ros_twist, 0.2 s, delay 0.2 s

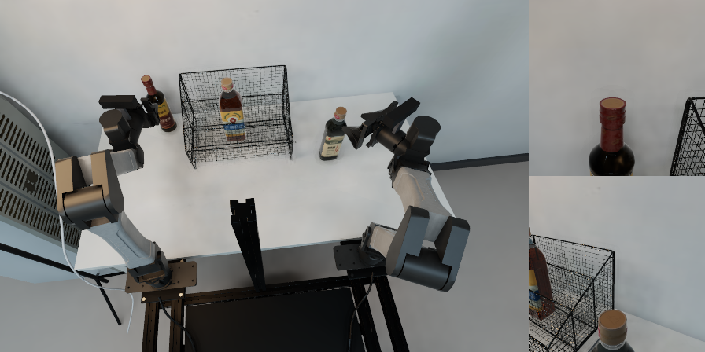R 331 -294 237, 85 52 -6, 52 -85 -1, 74. L 507 332 197, 99 -13 -3, -13 -99 2, 55. Camera -178 1 893, 49 -3 -87, -10 -100 -2

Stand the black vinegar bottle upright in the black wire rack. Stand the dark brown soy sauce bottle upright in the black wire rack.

right_twist: {linear: {x: -0.001, y: -0.001, z: 0.004}, angular: {x: 0.00, y: 0.00, z: 0.00}}
right_gripper: {position: 0.074}
left_twist: {linear: {x: -0.003, y: 0.000, z: 0.002}, angular: {x: -0.02, y: 0.00, z: 0.03}}
left_gripper: {position: 0.055}
